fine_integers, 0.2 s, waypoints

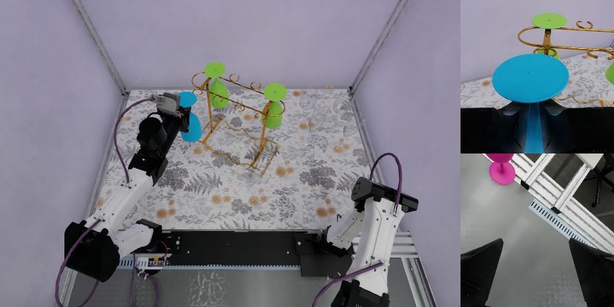R -340 -244 204, -73 -36 -58, -58 78 25, 91. L 372 172 311, 94 -33 6, -33 -94 0, 11. Camera -169 19 940, 50 1 -86, 1 -100 -1
-34023,-24410,20356,8199,-20380,803,9069,37201,17150,31093,19705,-3380,20967,1079

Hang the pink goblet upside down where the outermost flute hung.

-36109,-27736,18141,8268,-19650,3431,9076,37269,17303,31970,19259,-3285,21348,0
